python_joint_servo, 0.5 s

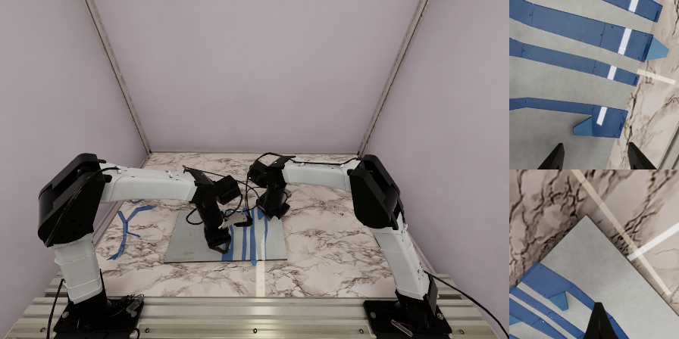R joints 50 130 105 -62 0 90, 294 -58 36, 4 5 -100, -65 -76 -6, 0. L joints -52 108 73 -52 15 20, 184 99 47, -15 -22 -96, -93 -29 21, 56. Camera -160 7 647, 77 -1 -64, 0 -100 2
right.servo_j([0.871, 2.268, 1.840, -1.083, -0.004, 1.572])
right.gripper.move(0.000)
left.servo_j([-0.912, 1.877, 1.277, -0.908, 0.265, 0.344])
left.gripper.move(0.056)

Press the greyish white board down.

right.servo_j([0.873, 2.304, 1.807, -1.026, -0.005, 1.574])
left.servo_j([-0.916, 1.909, 1.283, -0.883, 0.260, 0.341])
left.gripper.move(0.057)
